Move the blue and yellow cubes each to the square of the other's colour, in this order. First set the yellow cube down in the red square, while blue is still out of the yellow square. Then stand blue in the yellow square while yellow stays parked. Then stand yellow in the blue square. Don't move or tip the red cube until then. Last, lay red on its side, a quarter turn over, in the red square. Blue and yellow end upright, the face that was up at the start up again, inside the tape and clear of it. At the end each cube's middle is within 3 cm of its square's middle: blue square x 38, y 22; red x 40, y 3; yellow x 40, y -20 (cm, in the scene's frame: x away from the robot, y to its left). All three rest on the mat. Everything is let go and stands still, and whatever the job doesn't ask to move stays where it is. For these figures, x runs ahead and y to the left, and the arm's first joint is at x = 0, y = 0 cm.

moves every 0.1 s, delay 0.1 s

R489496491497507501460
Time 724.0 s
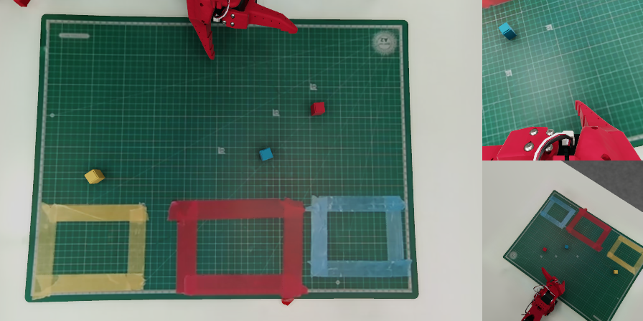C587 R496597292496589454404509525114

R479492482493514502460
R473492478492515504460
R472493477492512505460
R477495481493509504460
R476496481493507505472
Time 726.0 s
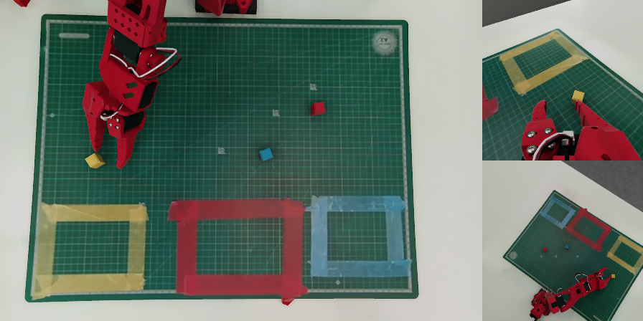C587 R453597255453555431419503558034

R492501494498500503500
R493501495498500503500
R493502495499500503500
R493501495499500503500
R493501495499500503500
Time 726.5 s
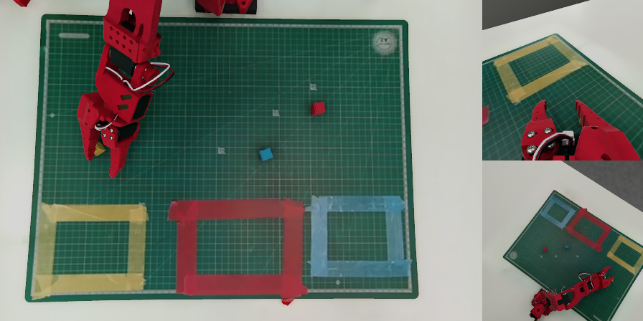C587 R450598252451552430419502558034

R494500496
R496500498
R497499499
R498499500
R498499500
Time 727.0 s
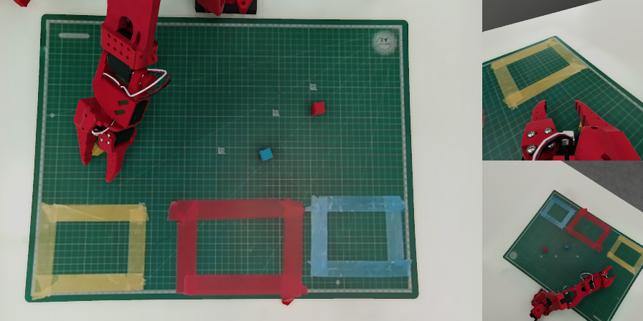C587 R449598251451551429419502558034

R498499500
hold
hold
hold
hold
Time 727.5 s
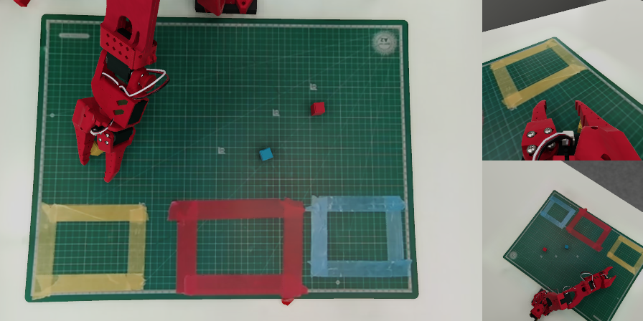C587 R449598251450550429419501558034

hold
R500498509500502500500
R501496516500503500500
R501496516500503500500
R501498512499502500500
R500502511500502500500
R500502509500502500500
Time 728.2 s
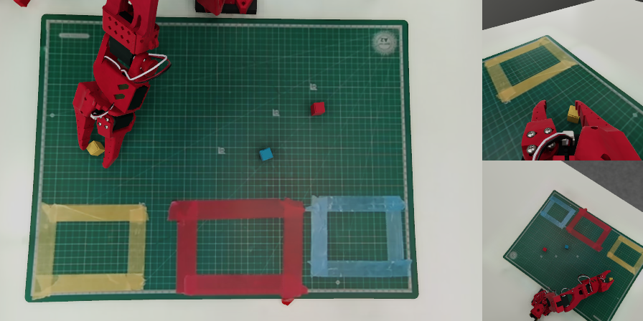C587 R448598257447551432422501562034

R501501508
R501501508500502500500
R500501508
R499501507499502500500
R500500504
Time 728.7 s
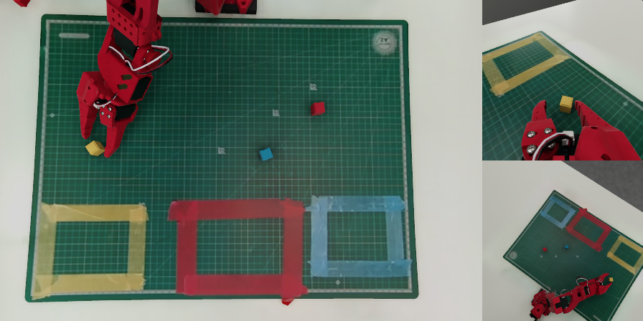C587 R448599261445550433423501564034

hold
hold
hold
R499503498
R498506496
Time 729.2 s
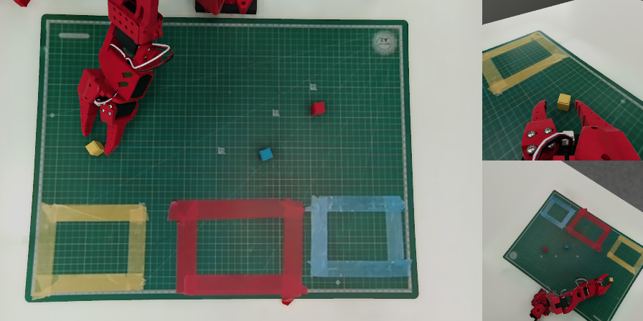C587 R448599261444549433424501565034

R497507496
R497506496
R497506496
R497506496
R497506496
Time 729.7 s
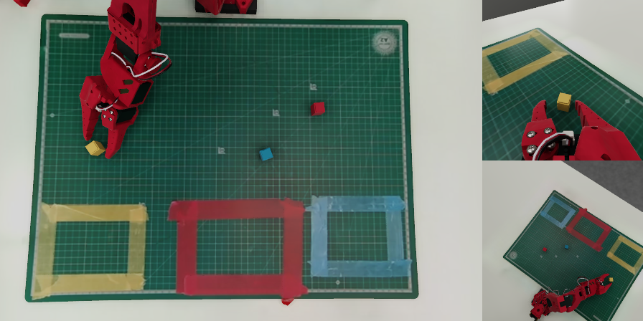C587 R447602260444550434424501565034

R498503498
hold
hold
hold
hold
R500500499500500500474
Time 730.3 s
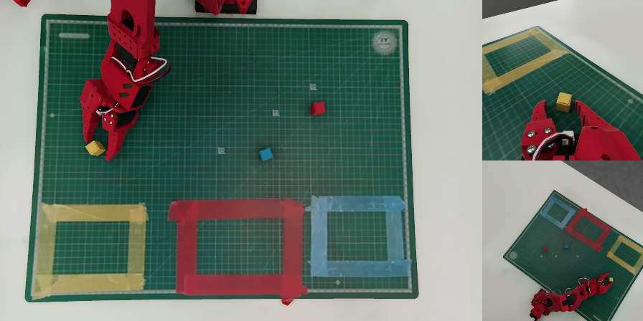C587 R447603259444550434424501565034

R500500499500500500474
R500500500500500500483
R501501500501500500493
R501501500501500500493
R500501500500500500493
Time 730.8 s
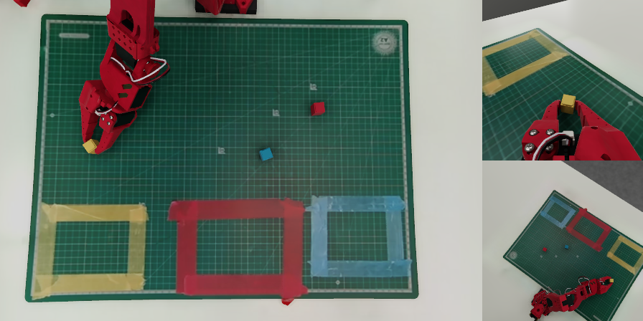C587 R446603259444549433424501565017

R500494500
R500488500
R501480500
R500472500
R501483500
R501495500
hold
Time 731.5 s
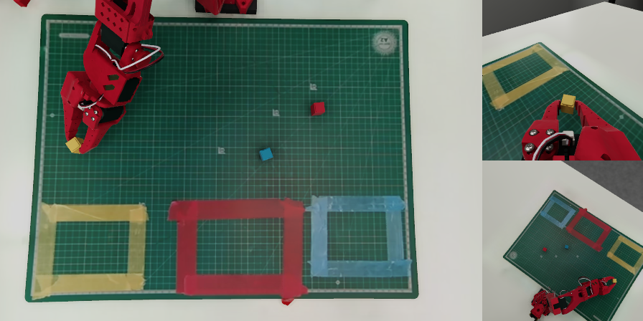C587 R446594258444548433424501565017

hold
R514499492501494500490
R526497484501489500490
R524496485500490500490
R524496485500490500490
R530498481500488500490
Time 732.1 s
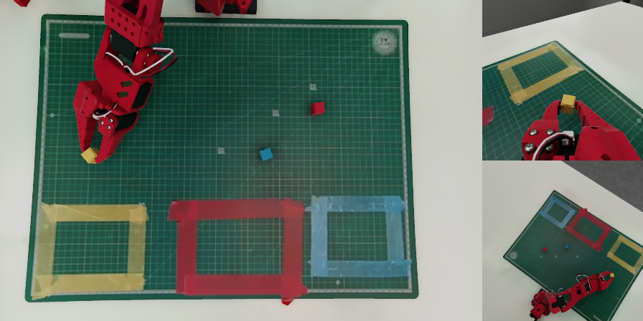C587 R454594254452550428417501556017

R533497478499486500490
R531498479500487500490
R532497479500486501490
R533498478499486501490
R520500487500492500490
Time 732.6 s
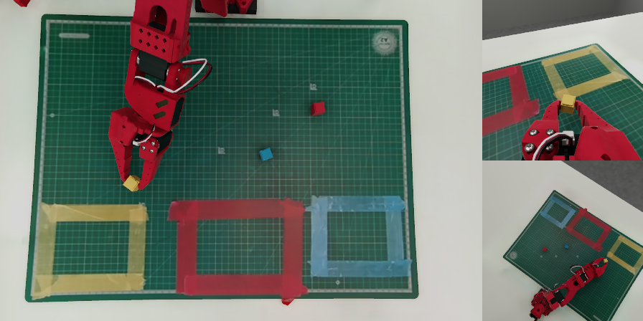C587 R468592244468549419407501537017

R520500487500492500490
R527501482500490500490
R535500478499487500490
R521499486499492500490
R521501486500492500490
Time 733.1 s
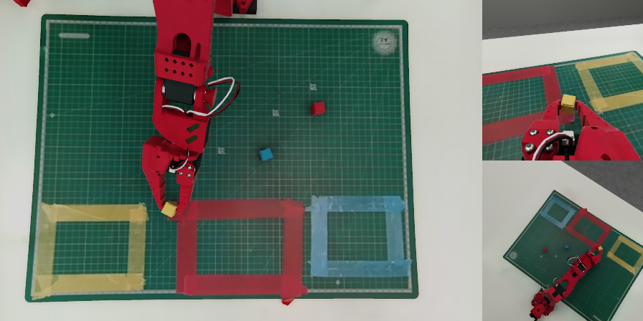C587 R481593236483549414402501520017

R528503482500490500490
R535504479499488500490
R521502487499493500490
R521504488500493500490
R524506485500492500490
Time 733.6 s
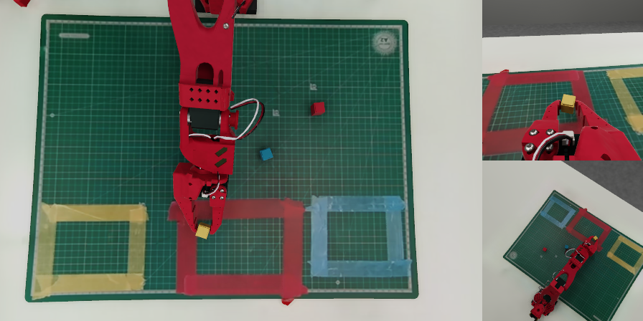C587 R492595228494549413400501508017

R526506485500492500490
R516502490499495500490
R514504493499496500490
R514507493500496500490
R513508494500496500490
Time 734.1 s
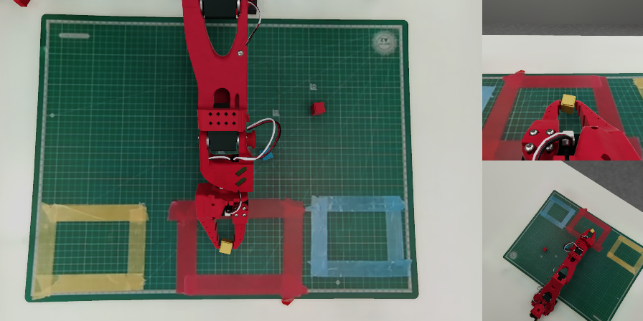C587 R500599223501549413400501499017

R510504495499497500490
R508502496
R507503498
R506505499
R505507499
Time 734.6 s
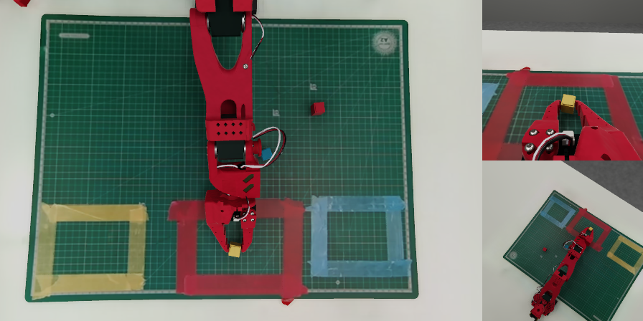C587 R502601222503549413400501497017

R505506498
R505502498
R504502500
R504502501
R504501500
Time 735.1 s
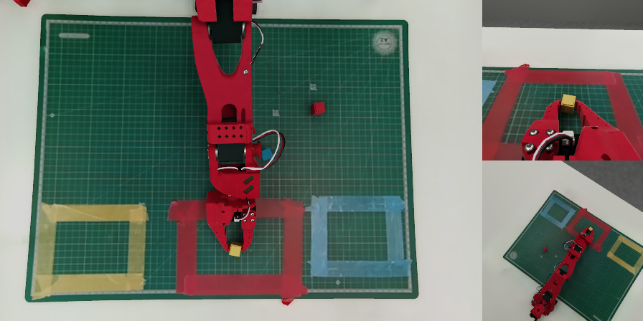C587 R502603221503549413400501497017

R505501500
R505502501
R504501501
R503501500
hold
hold
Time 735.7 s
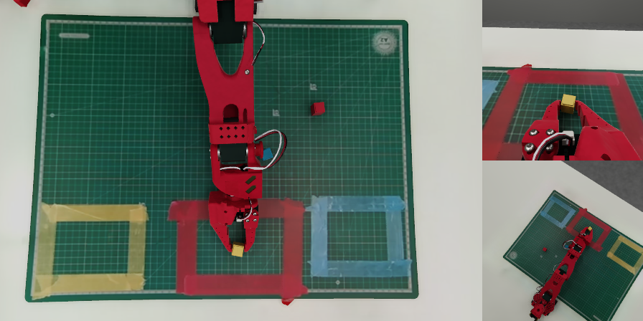C587 R503603221504549413400501496017

hold
R498501500501500501516
R495501500500501501516
R496491506500501500514
R497481511
R499478520496500500500
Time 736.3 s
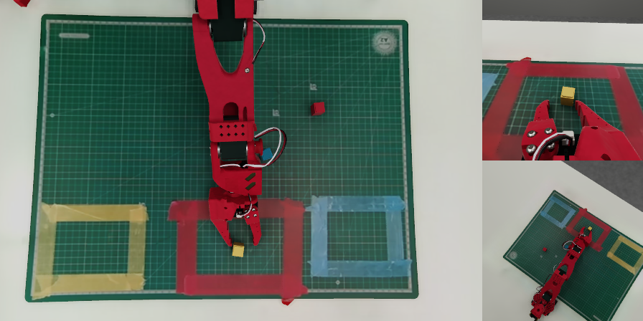C587 R503602224504552414400501496032

R501481528495499500500
R503488529497499500500
R505489529496498500500
R505490532496497500500
R507491534496497500500
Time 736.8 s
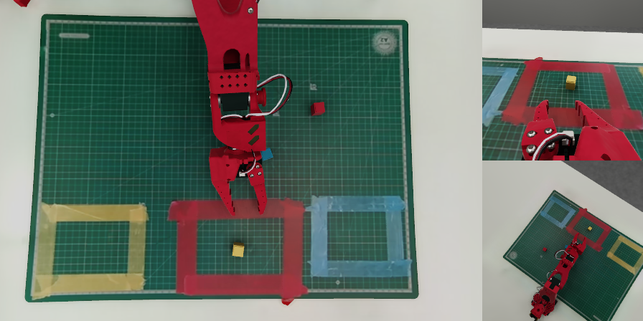C587 R505596239507546411400501493032

R507494534495496500500
R507497531495496500500
R506498527496496499500
R505497521497497499500
R504500515497497500500
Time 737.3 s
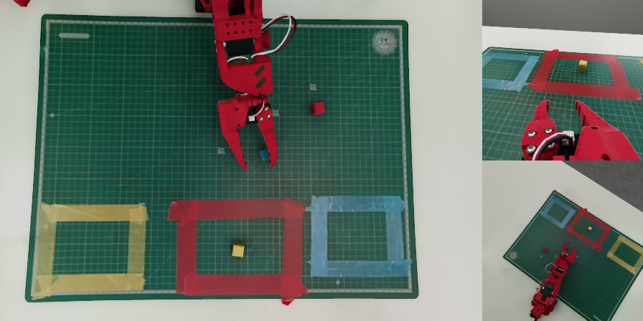C587 R509595254513541410401501486032

R504502511496497500500
R504504509497498499500
R503505508499498500500
R502503506
R502503505499499500500
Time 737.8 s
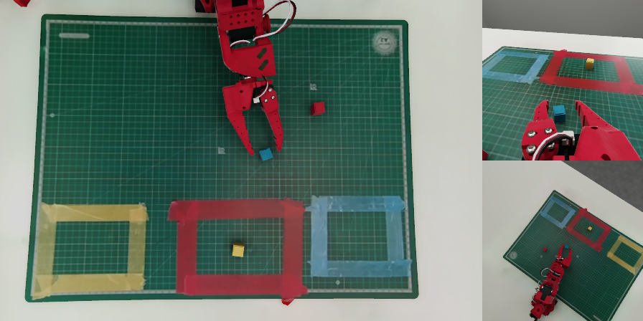C587 R511596258518536408402501481032

R502503506499499500500
R502503506499499500500
R501502504
hold
hold
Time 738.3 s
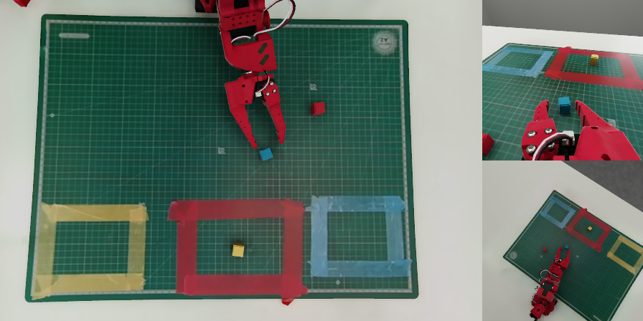C587 R512598260520535409402501479032

hold
hold
R500503497
R501507495
R501508495
R502505494498500500500
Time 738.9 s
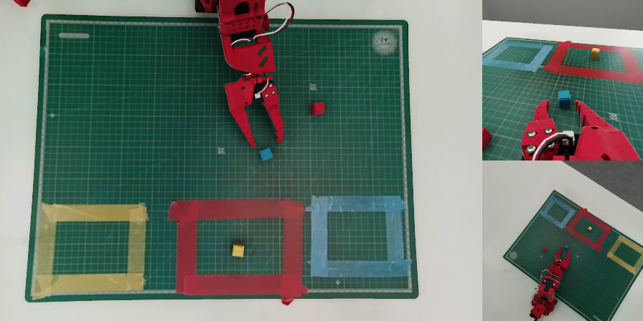C587 R512601260520537409402501479032

R502505495
R501505495
R501504494
R501503495
R501501497
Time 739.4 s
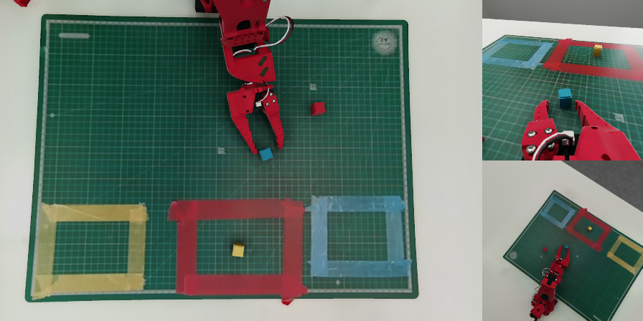C587 R512604259520537409402501479032

R500499498
R500498498
R500498498
R500498498
R500498498
hold
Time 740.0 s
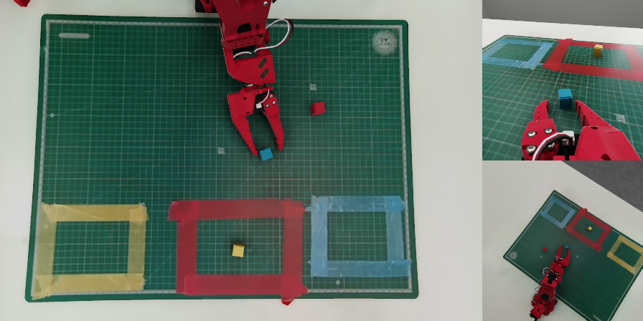C587 R513604258520536409402501479032

hold
hold
R500500500500500500477
R500500500500500500477
R500500500500500500484
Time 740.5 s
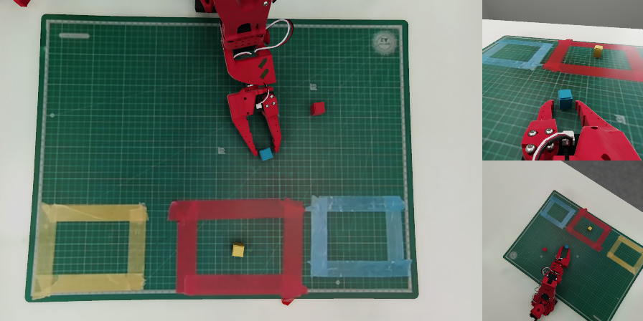C587 R513604258520536409402501479016

R499501500500500500494
R500500500500500500494
R500500500500500500494
R500494500
R500487500
R500479500
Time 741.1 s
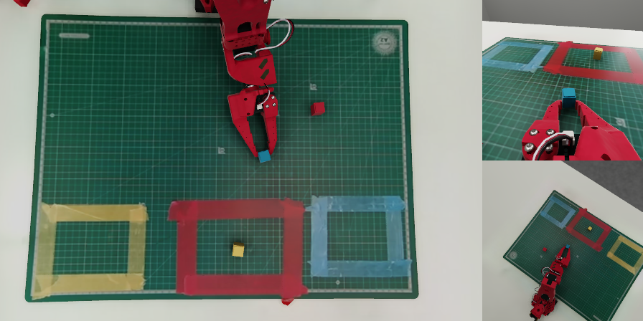C587 R513600257520534408402501479016

R499476502
R500485502
R499497502
R499502502
R500502502
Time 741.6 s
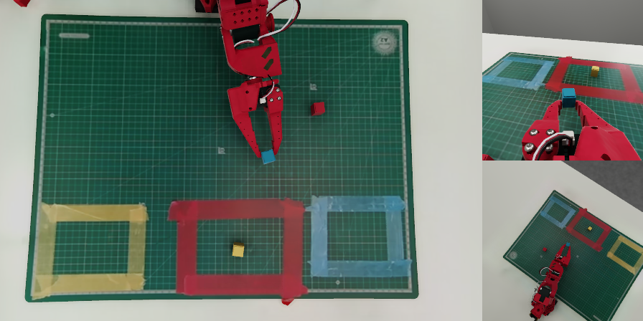C587 R513593257521533408402501479016

R500502502
R499503502
R500502501
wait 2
R486499494500506500490
R472497486500513500490
R474496487500512500490
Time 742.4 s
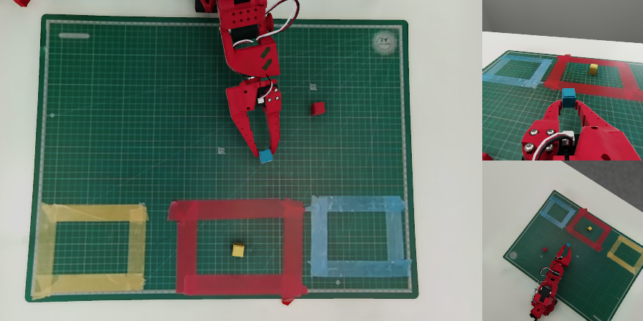C587 R508594256514536408401501486015

R476496486499511500490
R469497484499513500490
R465496482499514500490
R466498482499513500490
R465498482499513500490
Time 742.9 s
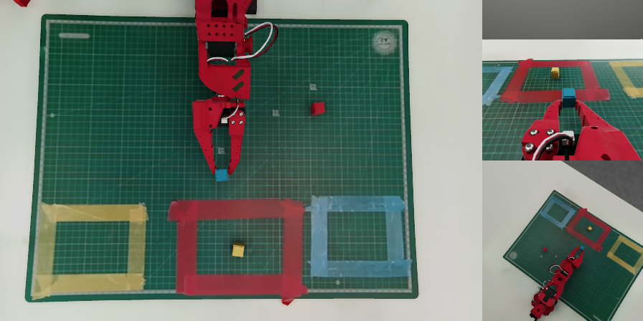C587 R494593248495535407400501506015

R465499483499512500490
R476498488498508500490
R476499488499508500490
R469500485500509500490
R463500483499511500490
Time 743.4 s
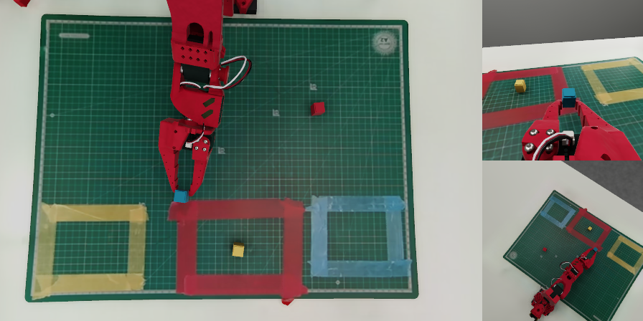C587 R480594241479536409403501523015

R476500489499507500490
R476500489499506500490
R469502486499508500490
R463502484498509501490
R476501489499506500490
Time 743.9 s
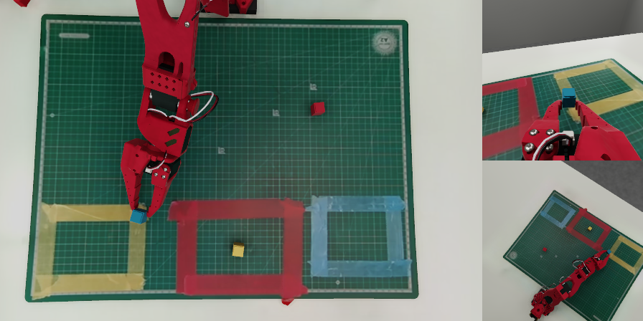C587 R466595234467535412406501535015

R476502490499506500490
R472506488499506500490
R470506489499507501490
R480502492499504501490
R484502494499503500490
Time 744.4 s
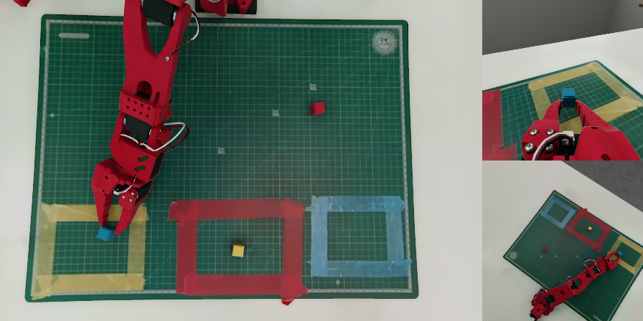C587 R455598228461535415409501542015

R485506495499503500490
R486506496499503501490
R488504497
R490501498
R493502499
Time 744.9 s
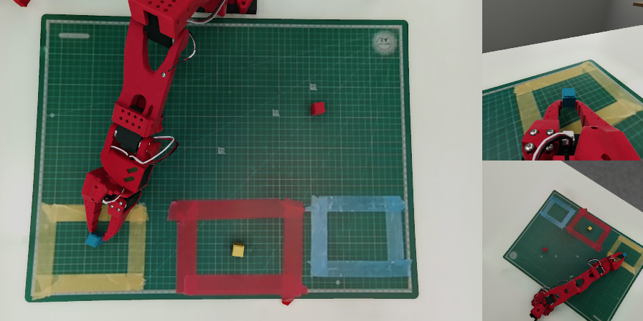C587 R451601226458535416411501545015

R495504500
R495505500
R495505500499501500490
R495503501
R495500501
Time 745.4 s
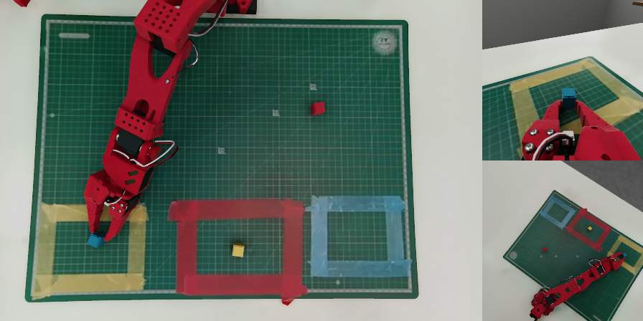C587 R450604225458535416411501545015

R495499501
R496498501
R496499502
R496498502
R497501502
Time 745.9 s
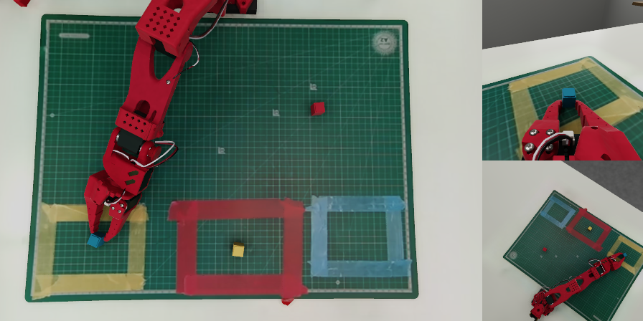C587 R450604225458535416411501545015

R498501502
R499498499
R501501500
R501498499
R501503500
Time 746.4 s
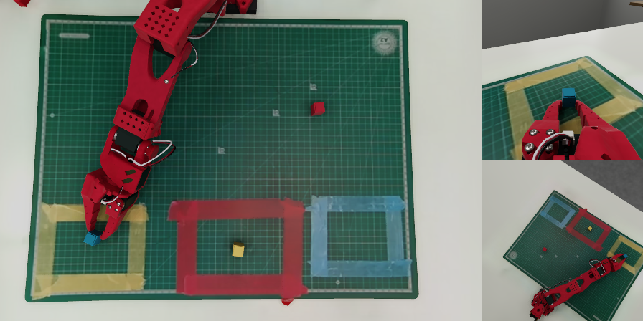C587 R449604226457535417411501546015

R501498499
hold
hold
hold
hold
